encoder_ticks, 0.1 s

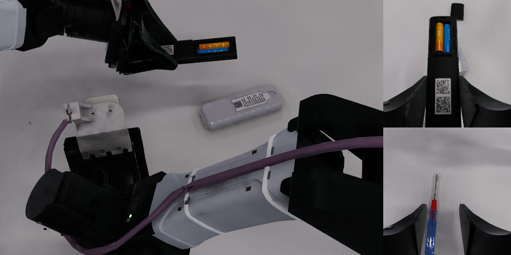R joints 77 121 71 5 62 40, 238 115 54, 93 13 -33, 15 -99 3, 46. L joints -19 107 68 0 66 35, 362 30 139, 0 -97 -26, -100 -1 1, 40. Camera -124 7 696, 53 -1 -85, -2 -100 0
2926,3425,2860,2100,2750,2501,46,1828,3261,2816,2053,2804,2452,40

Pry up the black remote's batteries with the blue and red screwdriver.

2942,3444,2906,2061,2816,2531,46,1828,3261,2816,2053,2804,2452,0
